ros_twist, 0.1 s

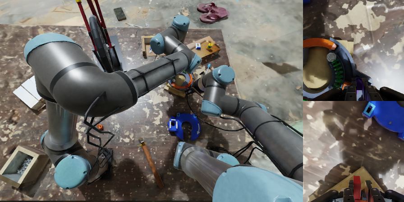R 409 -242 86, 23 11 -97, -43 90 0, 24. L 556 -123 97, -9 2 -100, 39 92 -2, 13. Camera 82 12 780, 36 -3 -93, -1 -100 2

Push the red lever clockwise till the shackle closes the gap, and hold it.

right_twist: {linear: {x: 0.000, y: 0.000, z: 0.000}, angular: {x: 0.00, y: 0.00, z: 0.00}}
right_gripper: {position: 0.024}
left_twist: {linear: {x: 0.000, y: 0.000, z: 0.000}, angular: {x: 0.00, y: 0.00, z: 0.00}}
left_gripper: {position: 0.000}
